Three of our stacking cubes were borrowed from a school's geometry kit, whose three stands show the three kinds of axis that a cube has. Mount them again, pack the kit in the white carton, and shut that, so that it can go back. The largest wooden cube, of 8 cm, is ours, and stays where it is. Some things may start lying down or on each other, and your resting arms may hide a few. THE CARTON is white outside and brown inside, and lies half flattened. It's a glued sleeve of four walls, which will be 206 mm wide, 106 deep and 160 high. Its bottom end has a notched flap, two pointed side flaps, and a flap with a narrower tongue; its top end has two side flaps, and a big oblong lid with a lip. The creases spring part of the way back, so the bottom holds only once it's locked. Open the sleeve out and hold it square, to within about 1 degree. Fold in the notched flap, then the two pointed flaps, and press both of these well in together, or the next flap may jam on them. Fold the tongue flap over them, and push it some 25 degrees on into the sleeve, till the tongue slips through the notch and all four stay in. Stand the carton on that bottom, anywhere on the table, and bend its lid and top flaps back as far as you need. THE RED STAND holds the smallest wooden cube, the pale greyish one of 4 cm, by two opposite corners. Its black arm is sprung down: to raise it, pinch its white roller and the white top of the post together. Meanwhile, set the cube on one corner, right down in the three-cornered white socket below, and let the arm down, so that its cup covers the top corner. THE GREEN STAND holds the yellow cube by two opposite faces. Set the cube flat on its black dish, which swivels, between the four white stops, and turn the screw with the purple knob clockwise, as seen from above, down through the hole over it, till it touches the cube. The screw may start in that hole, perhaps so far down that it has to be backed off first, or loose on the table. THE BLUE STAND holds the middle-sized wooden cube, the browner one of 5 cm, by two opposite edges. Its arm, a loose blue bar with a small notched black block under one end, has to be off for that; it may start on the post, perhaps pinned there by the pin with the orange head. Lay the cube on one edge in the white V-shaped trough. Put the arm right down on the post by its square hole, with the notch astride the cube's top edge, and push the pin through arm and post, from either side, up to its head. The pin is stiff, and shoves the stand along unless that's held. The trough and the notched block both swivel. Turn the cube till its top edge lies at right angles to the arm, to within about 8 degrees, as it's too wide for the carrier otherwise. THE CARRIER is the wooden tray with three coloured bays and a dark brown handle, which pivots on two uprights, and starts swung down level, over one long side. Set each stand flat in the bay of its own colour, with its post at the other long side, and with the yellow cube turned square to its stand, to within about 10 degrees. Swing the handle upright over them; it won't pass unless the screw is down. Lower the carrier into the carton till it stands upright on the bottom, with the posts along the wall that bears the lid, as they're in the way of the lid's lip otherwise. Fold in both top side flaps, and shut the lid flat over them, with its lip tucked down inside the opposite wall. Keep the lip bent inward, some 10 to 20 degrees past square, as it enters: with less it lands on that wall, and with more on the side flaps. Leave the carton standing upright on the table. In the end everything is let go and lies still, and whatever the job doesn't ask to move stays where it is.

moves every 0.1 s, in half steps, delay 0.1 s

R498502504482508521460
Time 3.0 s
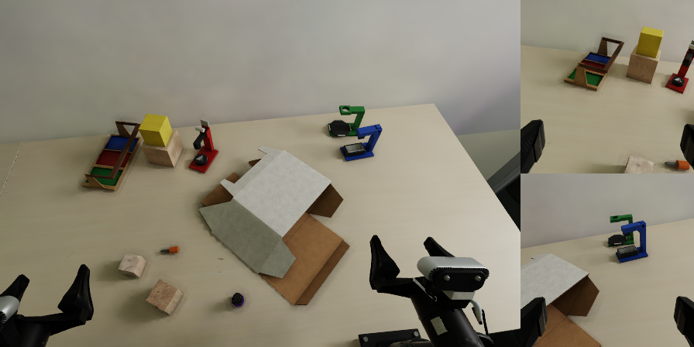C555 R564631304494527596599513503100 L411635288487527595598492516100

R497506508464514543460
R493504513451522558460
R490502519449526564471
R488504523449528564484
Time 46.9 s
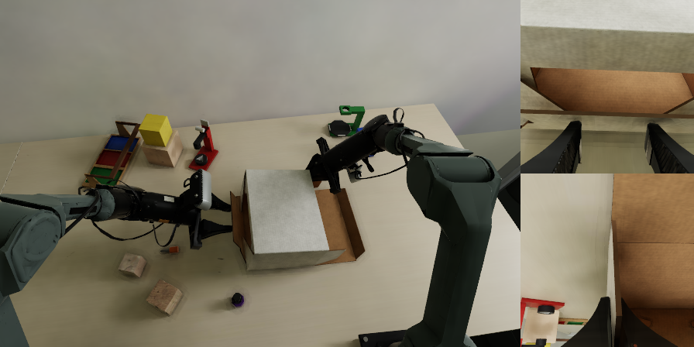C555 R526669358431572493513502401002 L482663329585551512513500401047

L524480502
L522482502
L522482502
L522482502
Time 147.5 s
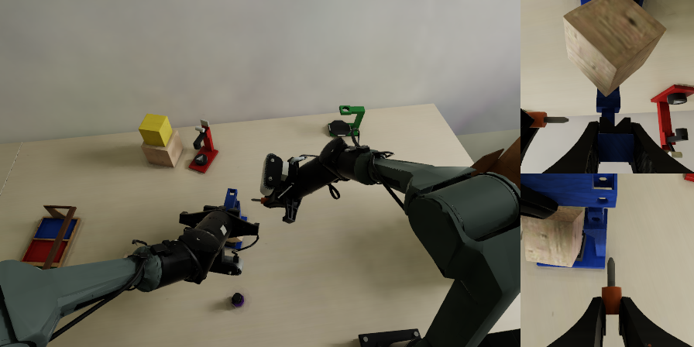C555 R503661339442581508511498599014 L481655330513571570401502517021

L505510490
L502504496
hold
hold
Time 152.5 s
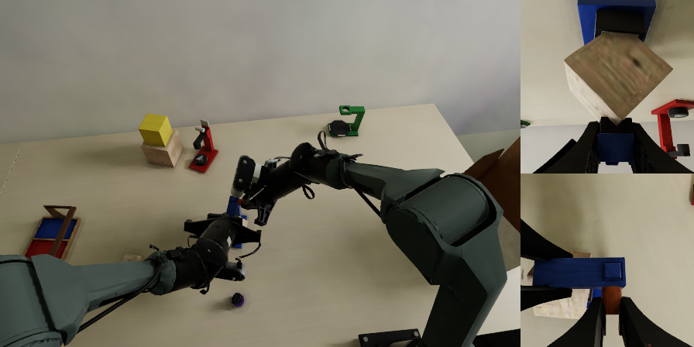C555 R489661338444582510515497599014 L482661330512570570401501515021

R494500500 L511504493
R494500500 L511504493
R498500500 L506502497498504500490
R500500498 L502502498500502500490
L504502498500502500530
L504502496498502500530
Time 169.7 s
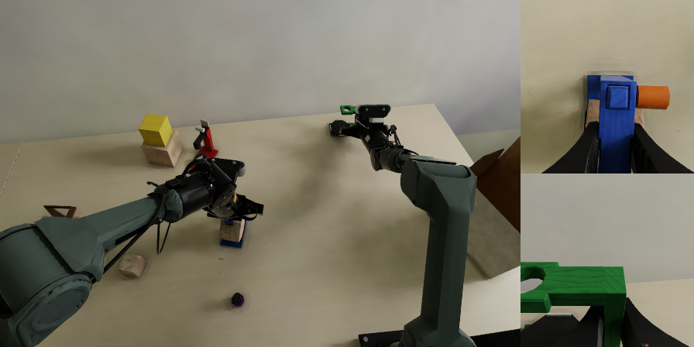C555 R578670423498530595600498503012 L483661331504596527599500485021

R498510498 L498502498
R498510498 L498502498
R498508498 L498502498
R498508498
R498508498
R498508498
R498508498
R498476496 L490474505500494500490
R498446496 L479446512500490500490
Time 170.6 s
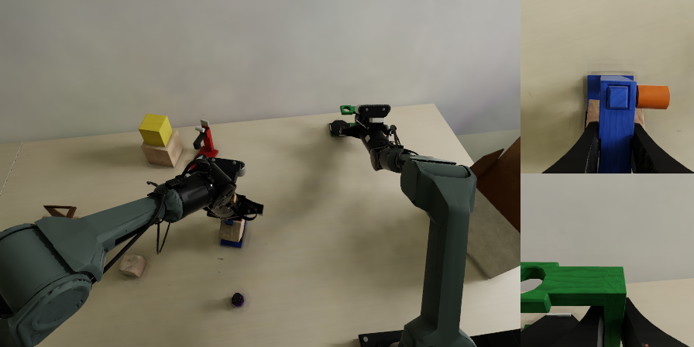C555 R578670423498531595600498503012 L483661331504596527599500485021

R466422499504496502490 L434432541502470498490
R439396509514494503490 L402420568509454493490
R402372516526492506490 L379412584515444489490
R382354520533492511490 L368410588517440489490
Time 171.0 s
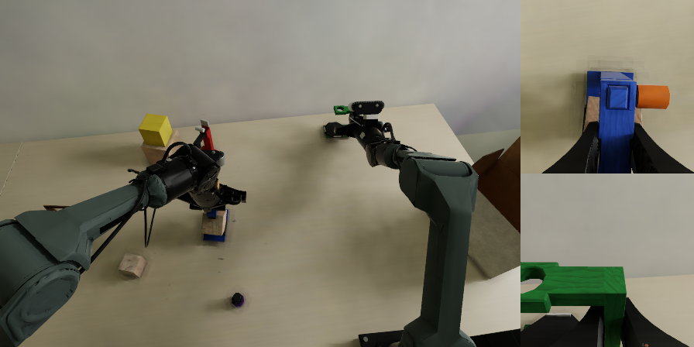C555 R567666421494536593600499507012 L467656337496597523600502507021

R374348514537492513490 L361412575517440491490
R377350506537494513490 L356412565517440493490
R380356494537496515490 L352418546519440493490
R383358486537498515490 L349420534518438495490
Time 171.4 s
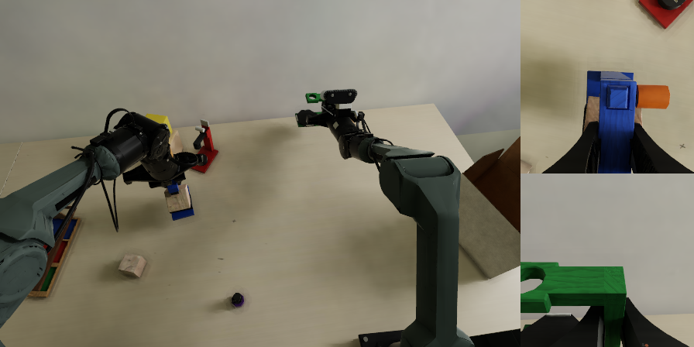C555 R546655421487529595599502513012 L446648346491597523593500537021

R383366480535498517490 L346430520516438497490
R384372474535498517490 L343440509514438499490
R382384468533500517490 L341450501512438499490
R381392464531500519490 L340456495512438501490
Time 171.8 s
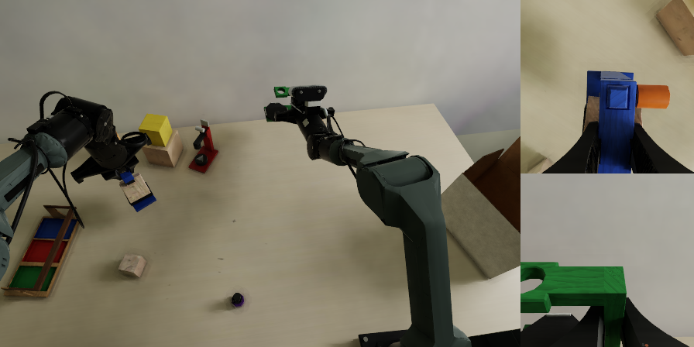C555 R519645415480520596598507519012 L416642347483597520571498571021

R385404457527502518490 L341464479510436501490
R390410449525504518490 L344468467510436503490
R399416440523508516490 L349472452510436503490
R407422434521510516490 L354478440508436505490
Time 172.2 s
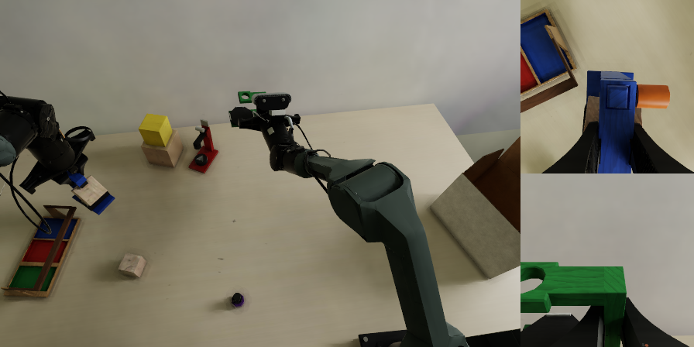C555 R498642406476516596597512522012 L393642343478597512544499590021

R416430427517510513490 L362480426506436504490
R422436421515512511490 L368480421506436504490
R433448414511512509490 L412478447506458504490
R441458409507514507490 L454478474505480506490
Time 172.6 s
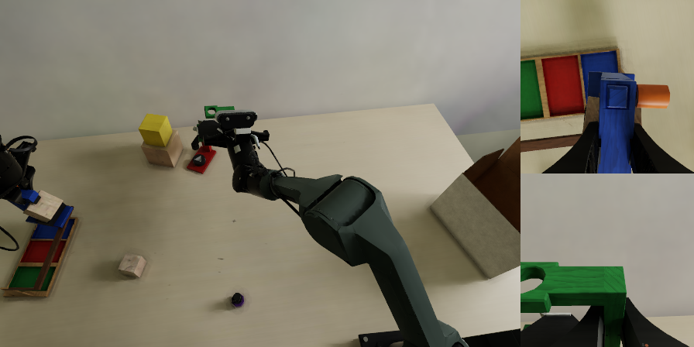C555 R478642390475515596596514523012 L371642331475597503510499600021

R450474406504514504490 L486476499505496506490
R456484404502514502490 L497474510507500507490
R460496402502514500490 L495508514508500501490
R464508403500514498490 L491546515507500493490
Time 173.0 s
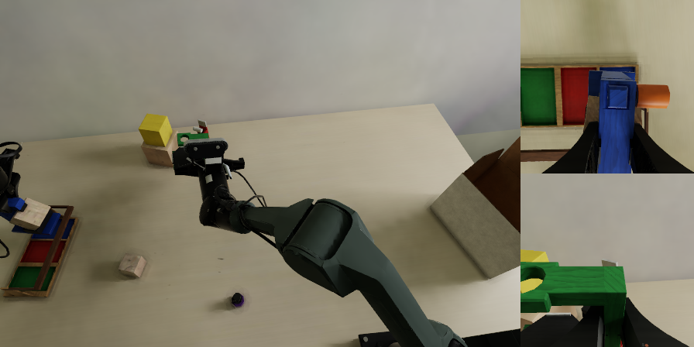C555 R463647368476521595597513522012 L367643327475597500504501600021

R470526401498514494490 L486564519511502485490
R474540400497514490490 L486570525516502477490
R484546396497514488490 L490542523515502483490
R493546393497514486490 L494514520513502493490
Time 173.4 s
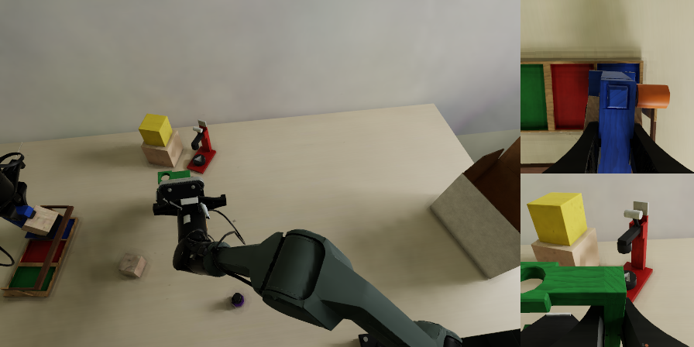C555 R454661347479531593598505521012 L366655328486599503502497600021

R503536418501514490490 L495496516508502501490
R511530443503514492490 L497492516508502503490
R514514481506514498490 L497492514506502502490
R515504509508514503490 L497492514506502502490
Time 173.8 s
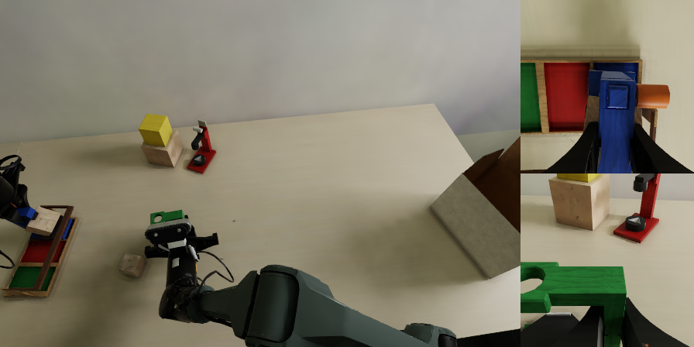C555 R452670332482534592598498520012 L366655328486599504503496600021

R515502515506510502490 L497492512506502502490
R517500515504508502490 L497492512
R517500515502508502490 L497492508
R517500515502508502490 L500494506
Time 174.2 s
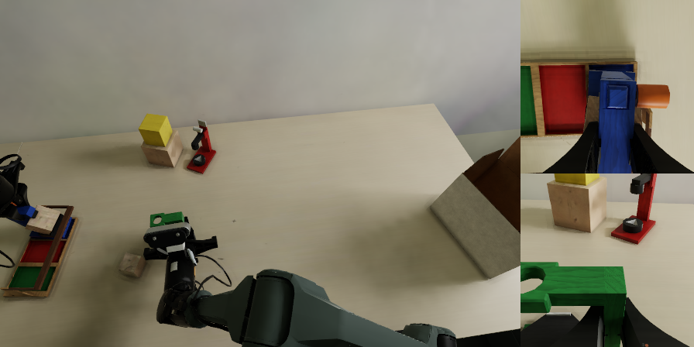C555 R452670332483533593598498518012 L365655329486599506503495600021

R517500515502508502490 L500494504
R517500515502508502490 L500496504
R515500515502506500490 L500496502
R515500515502506500490
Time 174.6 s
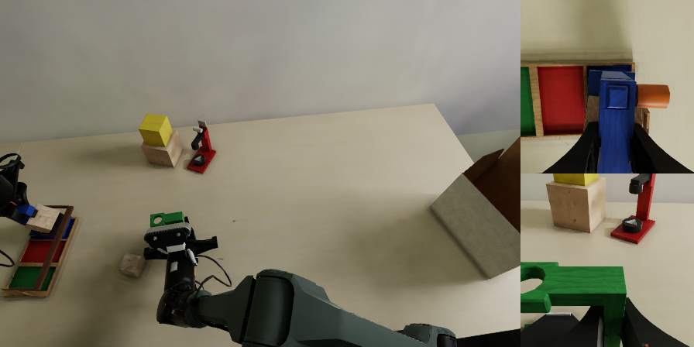C555 R452670332483532593598499518012 L365655329485599506503494600021

R513500513
R509500511
R507500507
R506500504
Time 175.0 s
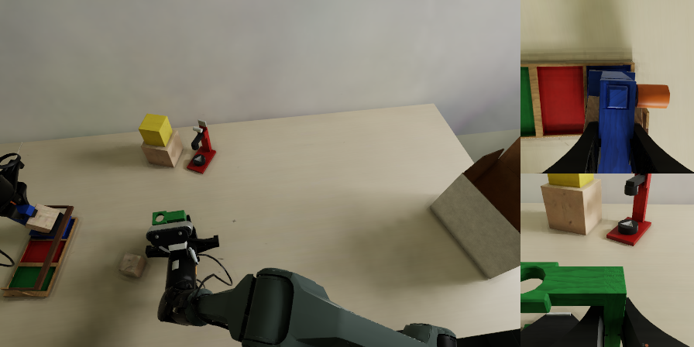C555 R453670334485532594599499516012 L365655330485599506503494600021

R506500504
R504500502
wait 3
R502500500500500500521 L498516500498496494490
R502500500500500500521 L494534502497492490490
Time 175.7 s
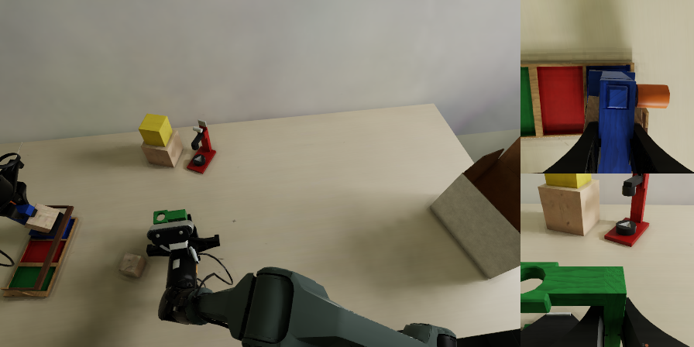C555 R454670334486532594599499516016 L365654330486599507503494600021

R500498500500500500515 L494532500497492490490
R488484497 L496526496497496494490
R489458461502496504500 L497516494
R496440427 L494510496
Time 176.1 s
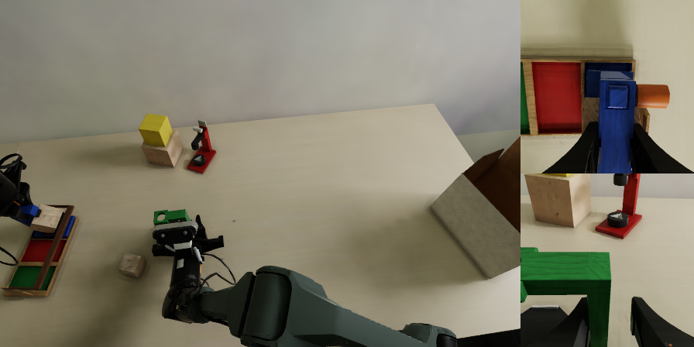C555 R457673335488533594599497514031 L365657331489599506501494600021

R505438416506488502512 L495510494
R512446421510480501512 L493508491
R521460434510472499506 L491506491
R523468444510464499500 L491506491
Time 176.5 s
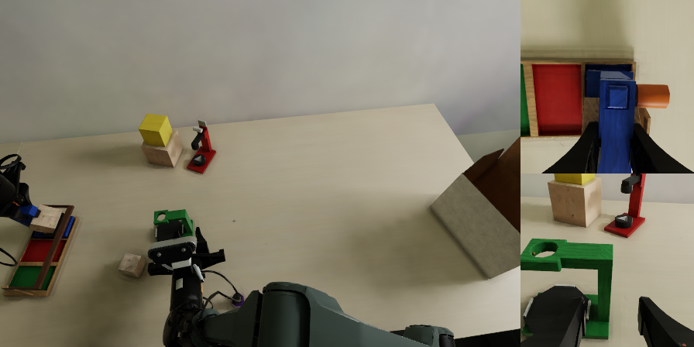C555 R459666321480533592597496523043 L364657330489599506501494600021

R523474442508458499500 L489504489
R521482434504454500500 L489504489
R528494426496454498500 L493504491
R533500418492452497500 L497504494
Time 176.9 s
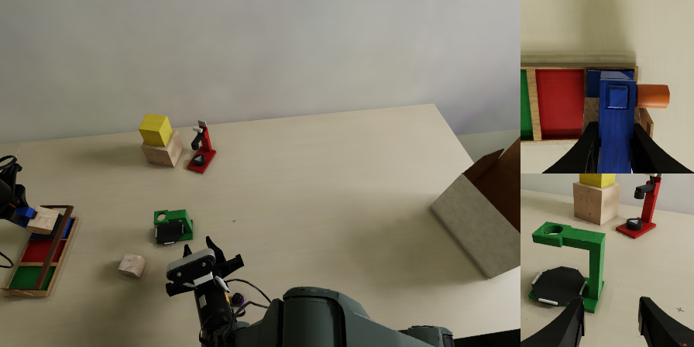C555 R465664314464531588591493540043 L363657329489599506501494600021

R545508415486454495500 L504508498496498506490
R553512412485454493500 L512512503491498511490
R566518409481456490500 L516514505489496517490
R576522406477456490500 L520518506486498521490
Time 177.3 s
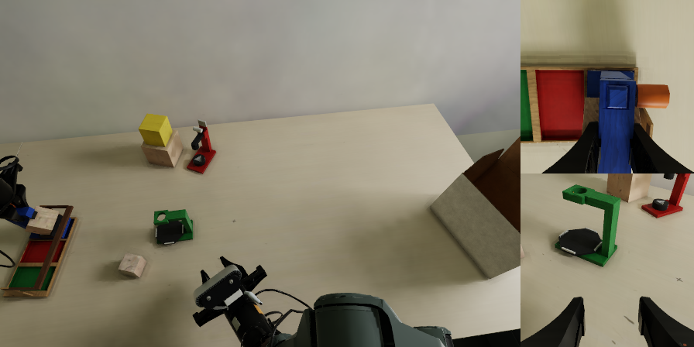C555 R477667299445542572577492564043 L364658330485599504500496600021

R590528405473458488500 L514516503489498515490
R600530404469460483500 L508516499491498509490
R564518433479474490500 L504514496494500503490
R525506462488486497500 L504510494
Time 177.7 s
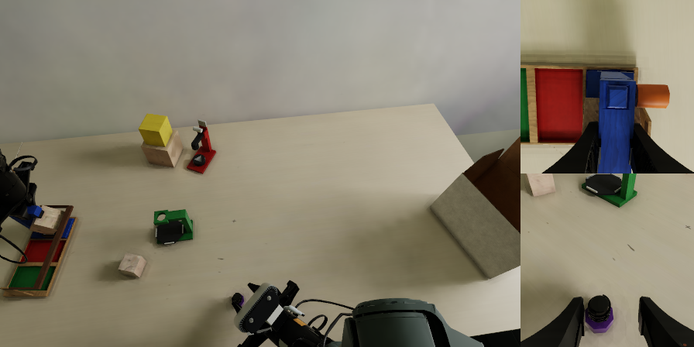C555 R493672286437557553563497578043 L365659331479598500499500600021

R497496482496492502500 L504508494
R495494490500494502500 L502508496
R495496490 L502508496
R495496492 L504508494
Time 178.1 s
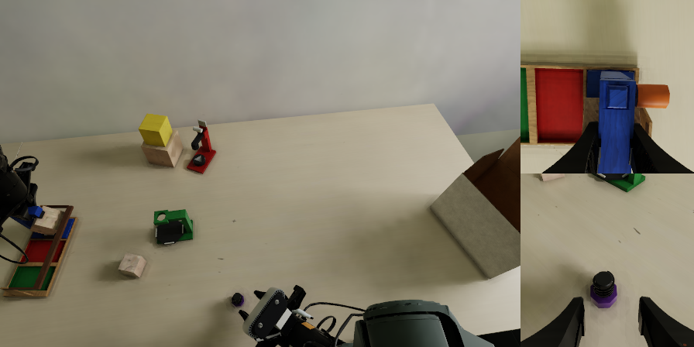C555 R493672284436558551562498579043 L365660331479598500500500600021

R495496494 L502506496
R496496496 L502504496
R498496498 L500504496
L500504496
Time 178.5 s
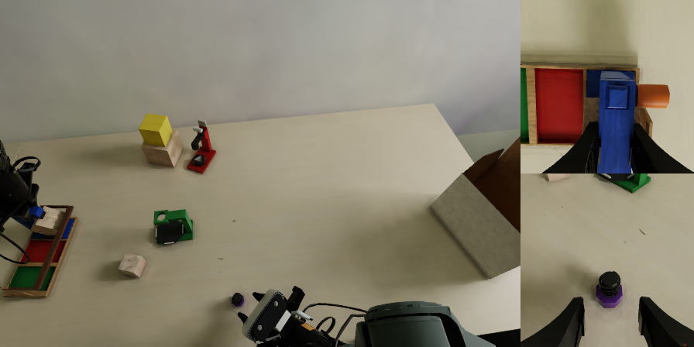C555 R493672283435557550560499580043 L366660331478598499500501600021

L500504496
L500502496
L500502496
L500502496
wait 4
R481516516 L500502498500500500514
R463532531 L500502498500500500513
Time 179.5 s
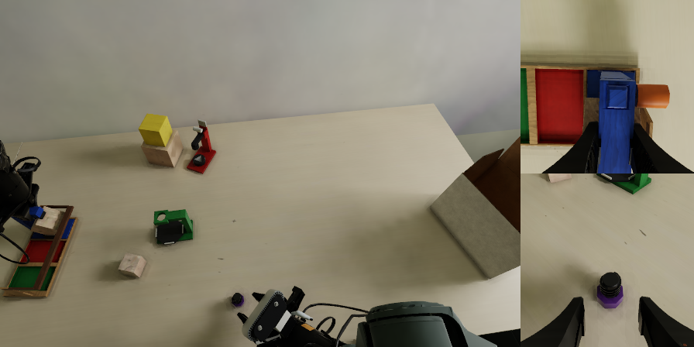C555 R493672284435558550560498580043 L366660331478598499500501600024

R455536534 L500500500500500500509
R453530530 L498496504
R468518519 L502472504502500506500
R483510511 L506454504503500512500
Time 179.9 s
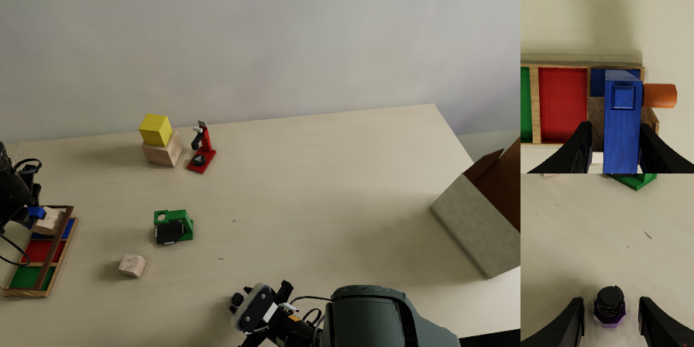C555 R487677288435558549559498580043 L366661330478598498500502600033

R492504505 L508442505503500514500
R494502505 L506452504503498512500
R494502505 L506458504501498510500
R494502505 L504460504503498508500
